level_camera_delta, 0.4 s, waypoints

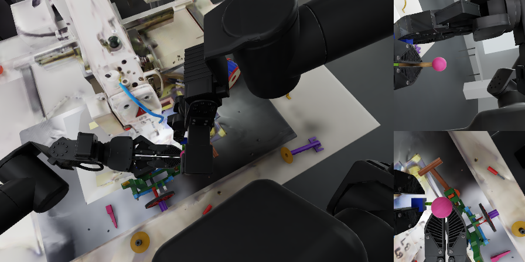R -30 496 193, -13 99 2, -99 -13 1, 20. L -37 487 141, 99 14 -1, -3 17 -99, 6. Camera 757, 0 92 39, 100 0 0

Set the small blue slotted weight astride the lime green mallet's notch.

R498513502500500500480 L500500500500500500494
